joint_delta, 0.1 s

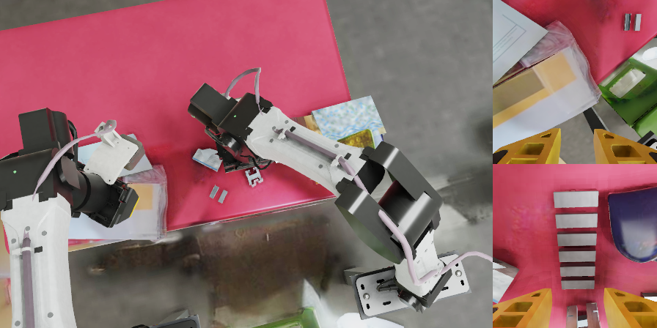R joints 38 120 85 -55 1 38, 305 -11 26, 1 0 -100, 0 -100 0, 36. L joints 1 88 74 -77 15 41, 260 212 155, -1 -26 -97, -64 -74 20, 21. Camera 111 36 959, 19 -5 -98, -23 -97 0

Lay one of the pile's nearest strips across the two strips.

R501516498506500496499 L500500500500500500501
